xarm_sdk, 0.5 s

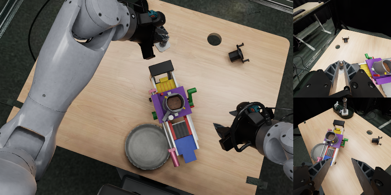R 310 -105 205, 30 48 -83, 80 -60 -6, 51. L 468 105 226, 43 -51 -74, -86 -49 -16, 9. Camera 93 23 937, 27 9 -96, 33 -95 0
right.set_servo_cartesian([309.7, -105.2, 205.2, -175.9, -34.2, 50.6])
right.set_gripper_position(550)
left.set_servo_cartesian([468.1, 105.4, 226.4, -167.9, -40.6, -68.1])
left.set_gripper_position(102)

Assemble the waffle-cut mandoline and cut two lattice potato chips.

right.set_servo_cartesian([307.0, -178.5, 198.5, -177.9, -44.5, 59.8])
right.set_gripper_position(543)
left.set_servo_cartesian([402.4, 68.6, 251.7, -166.8, -38.7, -78.2])
left.set_gripper_position(0)
